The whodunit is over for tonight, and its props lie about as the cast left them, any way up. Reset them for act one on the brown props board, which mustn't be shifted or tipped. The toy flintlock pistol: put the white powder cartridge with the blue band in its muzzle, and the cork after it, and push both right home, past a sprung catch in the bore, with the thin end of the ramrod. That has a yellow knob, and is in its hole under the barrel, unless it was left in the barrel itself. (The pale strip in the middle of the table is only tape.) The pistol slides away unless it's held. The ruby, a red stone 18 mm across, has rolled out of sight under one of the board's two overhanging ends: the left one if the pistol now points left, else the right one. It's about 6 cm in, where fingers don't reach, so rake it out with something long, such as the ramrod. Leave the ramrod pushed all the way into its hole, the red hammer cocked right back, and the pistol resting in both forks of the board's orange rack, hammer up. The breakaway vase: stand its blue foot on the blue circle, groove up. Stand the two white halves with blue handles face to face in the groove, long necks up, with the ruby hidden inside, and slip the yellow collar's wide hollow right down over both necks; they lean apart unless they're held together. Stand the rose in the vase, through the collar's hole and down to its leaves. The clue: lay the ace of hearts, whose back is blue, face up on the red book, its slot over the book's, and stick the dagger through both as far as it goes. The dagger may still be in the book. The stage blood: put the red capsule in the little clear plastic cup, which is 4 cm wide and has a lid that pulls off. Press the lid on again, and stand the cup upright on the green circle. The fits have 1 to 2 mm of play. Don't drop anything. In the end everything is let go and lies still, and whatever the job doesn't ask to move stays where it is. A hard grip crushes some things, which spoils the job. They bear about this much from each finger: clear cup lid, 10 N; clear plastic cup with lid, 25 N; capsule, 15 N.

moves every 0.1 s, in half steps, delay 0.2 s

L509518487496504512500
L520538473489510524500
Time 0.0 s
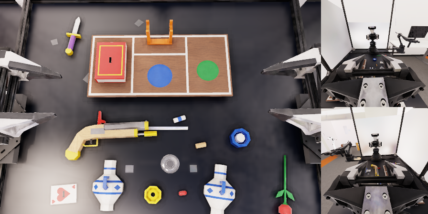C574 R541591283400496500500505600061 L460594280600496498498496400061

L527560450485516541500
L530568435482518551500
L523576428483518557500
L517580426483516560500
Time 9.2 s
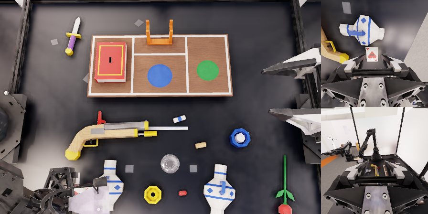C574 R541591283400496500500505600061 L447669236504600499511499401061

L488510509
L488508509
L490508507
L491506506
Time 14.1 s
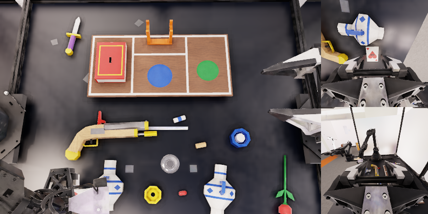C574 R541591283400496500500505600061 L447670236504600499511498401056

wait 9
L500502500
hold
hold
hold
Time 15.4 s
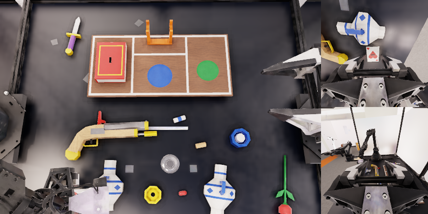C574 R541591283400496500500505600061 L446671236503600499510499401056

L500502500
L499504502
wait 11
L500500500
L499500502
L500500500502500501482
L500500500503500500482
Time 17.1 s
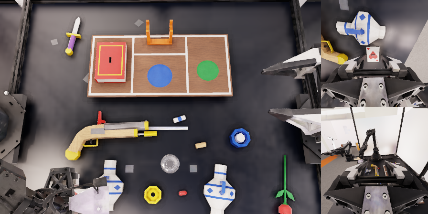C574 R541591283400496500500505600061 L446671236503600499510499401056

L501500498503500500488
L501502498503500500493
L501502498501500498493
L501502498500500500493
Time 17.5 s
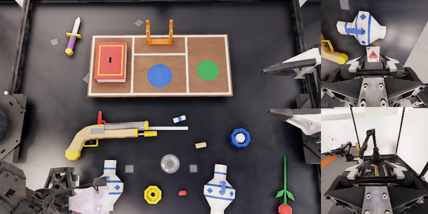C574 R541591283400496500500505600061 L446671236503600500511500401046

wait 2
L501484498
L501466498
L494440511
L493422520
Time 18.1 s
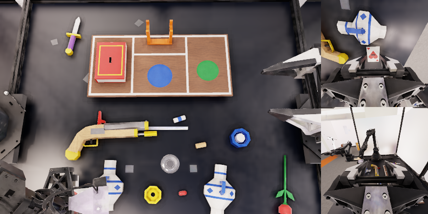C574 R541591283400496500500505600061 L445671237502600501511501401046

L478432556
L462450592
L456470614498500499490
L455482621500502500490
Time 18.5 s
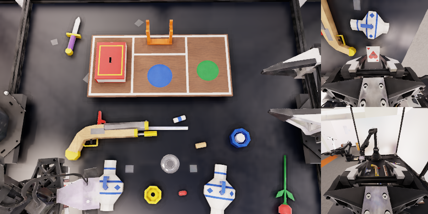C574 R541591283400496500500505600061 L442660243503600500510500400046

L463488624
L472488626500502500490
L495484625500502500490
L516478623500502500490
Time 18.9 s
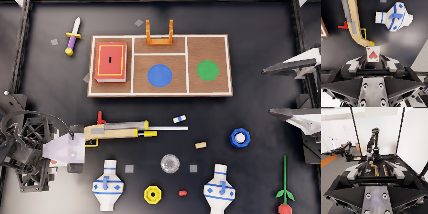C574 R541591283400496500500505600061 L436657264503600500507500400045

L538474617
L560466611500500500490
L575466607
L578468607498502499490
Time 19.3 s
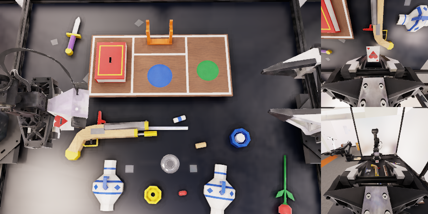C574 R541591283400496500500505600061 L438654286503600500505500400045

L581472609
L581478609
L581486612
L581492612501502498490
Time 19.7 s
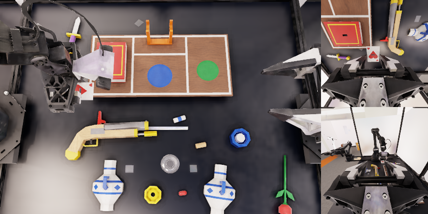C574 R541591283400496500500505600061 L450649304502600499503499400045

L569500598
L561506582
L542512551
L527518530
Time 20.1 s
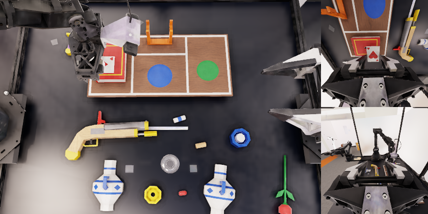C574 R541591283400496500500505600061 L462650321502600499502499400045

L517514515
L514510511502500494490
L512502507
L508496506
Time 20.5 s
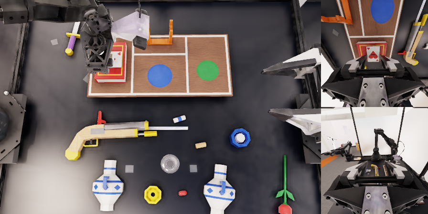C574 R541591283400496500500505600061 L465654326502600499502499400045

L505494504
L503496502
L505494504
L505494504
L503496502
L504496501
L504496501
L503496502
L503496502
L503496502
L503496502
L502496501
L502496501
hold
L497502500
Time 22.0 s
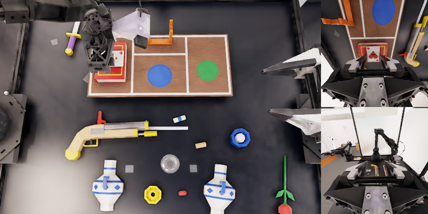C574 R541591283400496500500505600061 L466655327503600500502500400045

L493506500
L491508498
L490508497
L489506494
L489506494
L489506494
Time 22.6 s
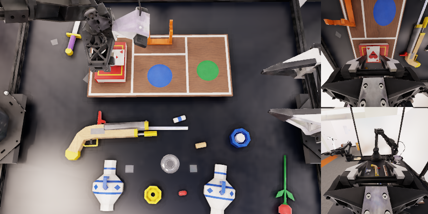C574 R541591283400496500500505600061 L466655328504600500502500400045

L492504494
L492504497
L495502496
hold
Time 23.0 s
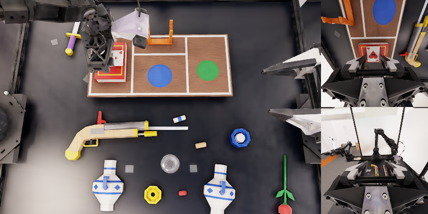C574 R541591283400496500500505600061 L465655327504600500502500400045

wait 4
L500502500
L500508500
L500506500
L498506499
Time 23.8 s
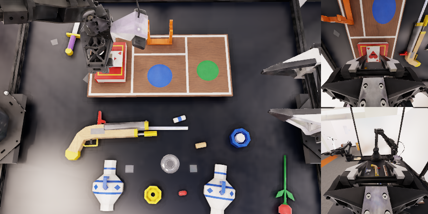C574 R541591283400496500500505600061 L465656327504600500502500400045

L498504499
L498504499
L498504499
L498504499
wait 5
R478516499500500490475 L500502500499500502516
R457532498501500481475 L498504499499500502516
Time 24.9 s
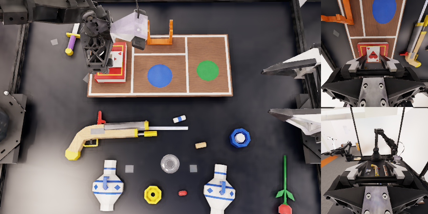C574 R541591283400496500500505600061 L465656327504600500502500400045

R428554497501498471485 L500502500500500500512
R412568495503498465500
R408580494503498462500 L502482501
R410584494503498465500 L500466500
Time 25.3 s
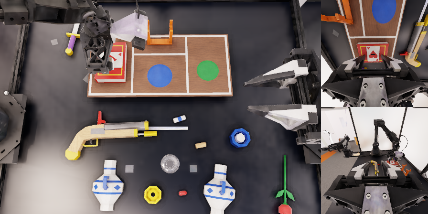C574 R533599283400510500501505600037 L465656327504600500502500400060

R420590491503496465500 L510444473505500494500
R424592491504496468500 L525424446511498486500
R434598491503496470500 L533446405511498478500
R440600491503498470500 L528480374511500476500
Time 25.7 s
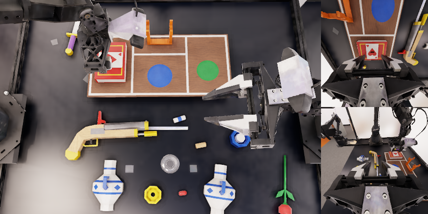C574 R518617282406534500501503600036 L464652325504600500504500400060

R448602489501498471500 L520510365507500473500
R451602489503498472500 L512522365504502471500
R460596490502496477500 L500532378500502473500
R467588491501496478500 L493536391497502473500
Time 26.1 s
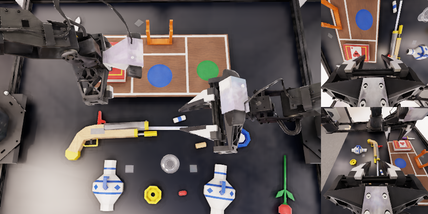C574 R509638281415553499500501600036 L468650304517598505508504400060

R476574492500496483500 L486536411497502478500
R481562496501498486500 L484534424494504481500
R482538497502500491500 L486526445495504486500
R487524498 L488522462497504490500
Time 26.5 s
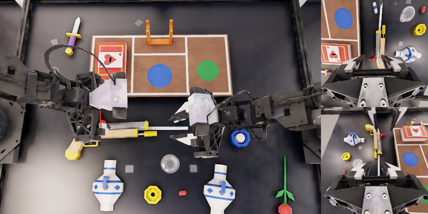C574 R505656280424565499499500600036 L467656286531595504508501400060

R489506494 L494512478498502493500
R489492494 L498504489
R489482494 L499500494
R491480496 L501498496
